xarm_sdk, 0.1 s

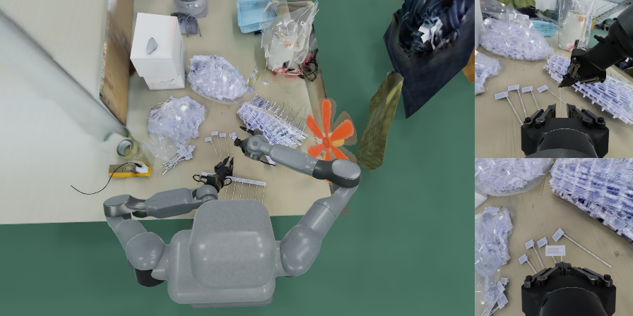R 566 -62 94, 43 30 -85, -25 -87 -43, 1. L 478 -30 112, 81 -35 -46, -29 -94 20, 23. Camera 9 -39 1346, 36 -2 -93, -3 -100 1
right.set_servo_cartesian([566.3, -61.7, 94.2, -153.1, -17.5, -25.1])
right.set_gripper_position(8)
left.set_servo_cartesian([477.9, -30.0, 112.1, 156.6, -59.7, 3.2])
left.set_gripper_position(218)

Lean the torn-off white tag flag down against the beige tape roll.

right.set_servo_cartesian([567.9, -56.7, 92.4, -153.2, -17.4, -24.9])
right.set_gripper_position(0)
left.set_servo_cartesian([480.6, -30.4, 115.8, 155.6, -59.8, 4.4])
left.set_gripper_position(213)
